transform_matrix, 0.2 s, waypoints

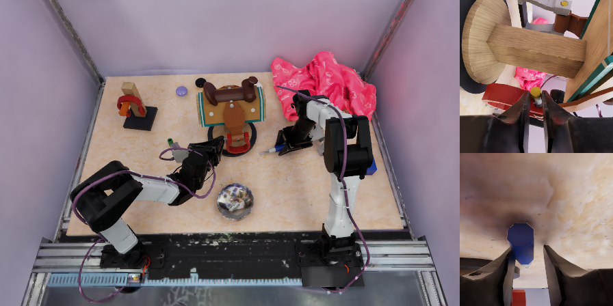R 376 -191 14, -4 21 -98, -96 -29 -2, 35. L 350 32 123, 95 -19 -25, 26 3 96, 12. Camera -161 -26 951, 49 2 -87, 0 -100 -3
right matrix: 0.288 -0.957 -0.044 0.376 -0.934 -0.291 0.209 -0.191 -0.213 -0.019 -0.977 0.014; gripper: 0.035
left matrix: 0.175 0.262 0.949 0.350 0.981 0.033 -0.190 0.032 -0.081 0.964 -0.252 0.123; gripper: 0.012

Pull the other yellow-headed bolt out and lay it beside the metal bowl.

right matrix: 0.408 -0.913 0.020 0.359 -0.903 -0.400 0.159 -0.188 -0.137 -0.083 -0.987 0.063; gripper: 0.036
left matrix: 0.175 0.263 0.949 0.351 0.981 0.032 -0.190 0.032 -0.081 0.964 -0.253 0.123; gripper: 0.000
